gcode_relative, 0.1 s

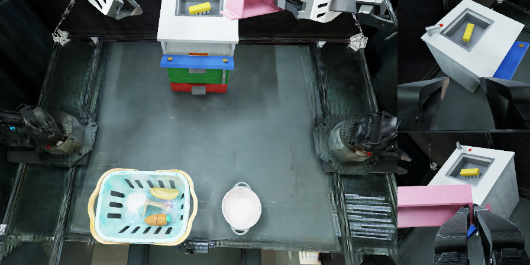R 183 -148 408, 59 70 -40, 58 -71 -40, 3. L 226 175 359, 41 -58 -70, -82 -58 1, 42. Camera -244 3 777, 34 2 -94, 3 -100 -1

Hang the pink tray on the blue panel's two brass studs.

T1 G91 G1 X-8.5 Y11.0 Z5.5 A-1.5 B2.5 C-2.7 S0.0
T2 G91 G1 X0.0 Y0.0 Z0.0 A0.0 B0.0 C0.0 S40.8
